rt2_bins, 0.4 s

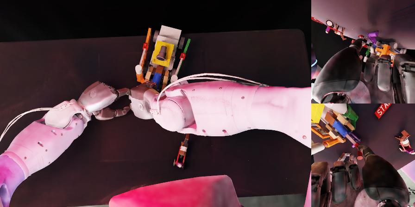R 421 21 123, 41 -16 -90, -37 -93 -1, 27, tips -52 -70 199, -47 -105 199, -28 -75 101, -8 -76 93, 11 -84 84. L 436 89 65, -4 -67 -74, 89 -36 28, 23, tips -47 79 194, -45 110 193, -28 79 97, -7 80 91, 12 87 82. Camera 240 24 946, 20 -2 -98, -11 -99 0

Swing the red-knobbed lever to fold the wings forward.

0 133 119 135 128 128 128 174 128 128 128 128 128 128 128 128 128 128 128 128 128 128 128 128 141 141 128 128 128 188 128 128 128 128 128 128 128 128 128 128 128 128 128 128 128
